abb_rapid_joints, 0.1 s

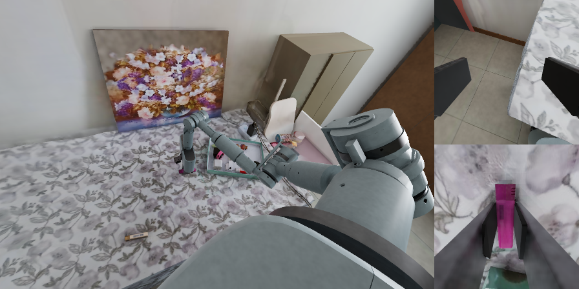R joints 137 -66 -104 -62 28 94 -59, 521 -452 13, 0 0 -100, 85 -52 -1, 19. L joints -85 -89 105 -118 14 60 -15, 525 400 109, 69 0 -73, 0 -100 0, 88. Base. Head -48 52. Camera 106 -43 862, 37 -56 -74, -72 -67 15
T_ROB_R: MoveAbsJ [136.7,-65.6,-104.2,-61.6,28.3,93.9,-58.6], vmax, fine, tool0;
T_ROB_R: g_MoveTo 19.3;
T_ROB_L: MoveAbsJ [-84.7,-88.9,104.7,-118.3,14.2,59.8,-15.4], vmax, fine, tool0;
T_ROB_L: g_MoveTo 88.0;
Set_base [0.0,0.0,0.0];
Set_head [-48.0,51.9];

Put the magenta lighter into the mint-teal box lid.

T_ROB_R: MoveAbsJ [136.7,-65.6,-104.2,-62.2,28.1,94.2,-58.6], vmax, fine, tool0;
T_ROB_R: g_MoveTo 18.5;
T_ROB_L: g_MoveTo 87.0;
Set_head [-47.9,51.9];
